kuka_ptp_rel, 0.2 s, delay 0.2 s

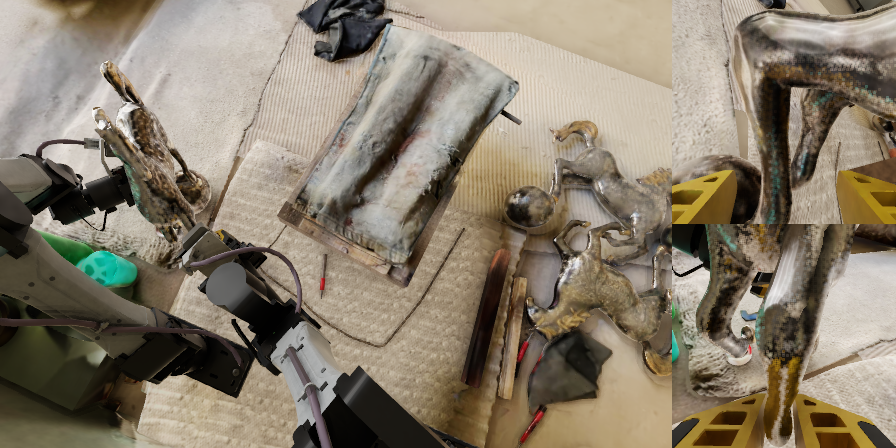R joints 70 115 49 42 4 -4, 183 253 178, 38 84 -39, 92 -37 9, 12. L joints 63 130 68 -45 71 59, 284 434 116, 79 -51 -33, -14 -68 72, 50. Camera 144 5 782, 24 10 -97, 37 -93 0

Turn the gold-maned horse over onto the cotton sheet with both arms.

R: GRIP(0.0)
L: PTP_REL {A1 -0.58, A2 -4.13, A3 2.29, A4 -2.94, A5 -8.93, A6 -3.37}
L: GRIP(50.2)
